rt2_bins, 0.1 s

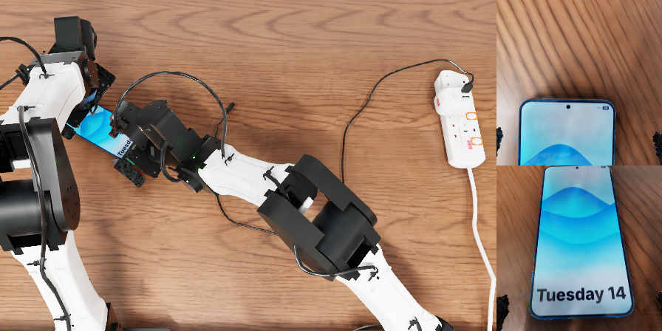R 376 250 29, 39 68 -62, 87 -50 0, 95. L 447 362 45, 23 36 -90, 87 -50 2, 94. Camera 23 25 889, 34 0 -94, 1 -100 0

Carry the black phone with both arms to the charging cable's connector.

0 129 129 125 128 128 128 0 128 128 125 128 128 128 2
